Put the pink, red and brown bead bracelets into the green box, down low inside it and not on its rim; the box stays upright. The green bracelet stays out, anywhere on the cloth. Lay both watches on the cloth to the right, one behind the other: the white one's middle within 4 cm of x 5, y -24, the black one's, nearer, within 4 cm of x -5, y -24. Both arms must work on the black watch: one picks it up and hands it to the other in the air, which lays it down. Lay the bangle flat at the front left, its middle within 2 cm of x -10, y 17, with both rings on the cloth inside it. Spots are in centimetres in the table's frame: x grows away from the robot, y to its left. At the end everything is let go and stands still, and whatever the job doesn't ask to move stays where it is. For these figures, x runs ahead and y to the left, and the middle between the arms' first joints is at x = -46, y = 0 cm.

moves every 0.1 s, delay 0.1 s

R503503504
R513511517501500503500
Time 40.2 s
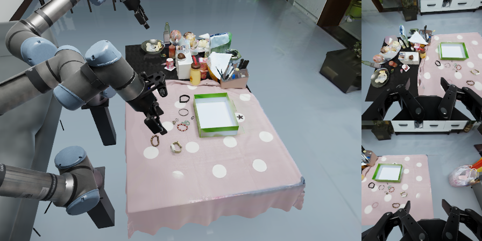C546 R489646388544589507517499401088 L458643566547587511516503401088

R526524536501499506500
R540541559501499510500
R550561583502499513500
R555581604501499516500
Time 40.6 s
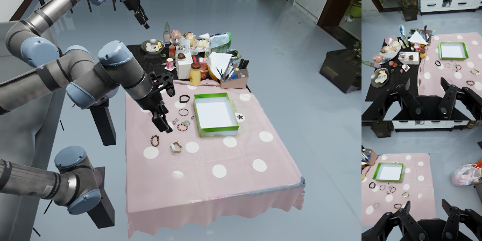C546 R494652395540591508518501402088 L458643566547587511516503401088

R543568586501499513500
R540584598500499515500
R533599607499499516500
R524582586499499513500
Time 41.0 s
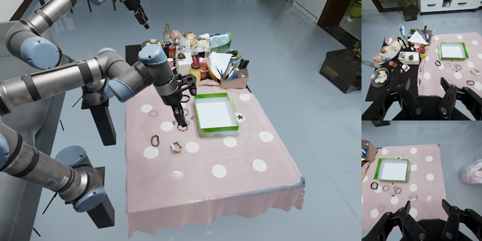C546 R506670418529595509518503402088 L458643566547587511516503401088

R517599596498500515500
R509575570498500511500
R503592579497500512500
R495605584496501513500
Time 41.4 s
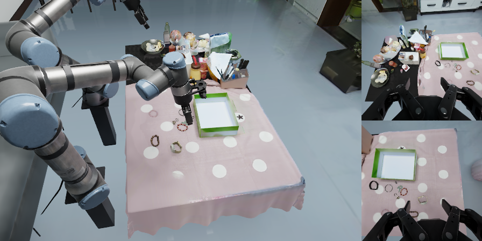C546 R511691439517598507518504402088 L458643566547587511516503401088

R494587567496500510500
R487595568496501511500
R482593562495501510500
R479588555495501510500
